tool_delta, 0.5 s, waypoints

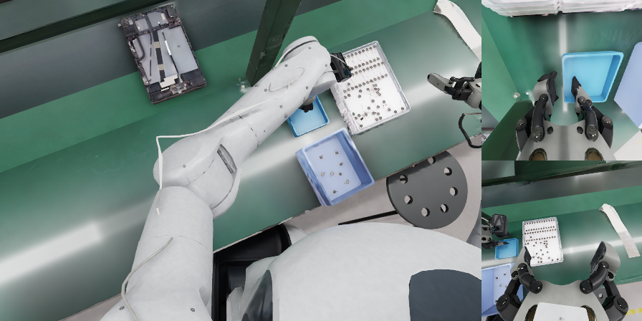R 544 639 317, -22 57 79, 96 0 27, 121. L 255 833 303, 22 97 9, 40 0 -92, 25. Camera 854, 11 98 16, 99 -11 0

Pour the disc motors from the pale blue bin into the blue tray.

L499514441500513499505
